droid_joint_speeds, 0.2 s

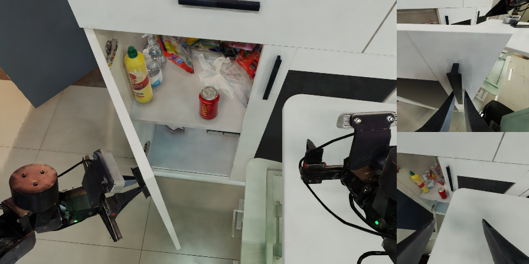R joints 10 61 28 4 0 0, 338 -251 392, 84 14 -52, 16 -99 0, 86. L joints -26 83 9 48 25 15, 252 98 313, 53 -74 -42, -82 -57 -2, 15. Camera 76 -38 863, 48 6 -87, 11 -99 0

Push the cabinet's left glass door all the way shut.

[0.00, 0.00, 0.00, 0.00, 0.00, 0.00, 0.00, -0.39, 0.28, 0.23, 0.14, -0.60, -0.21, 0.77]
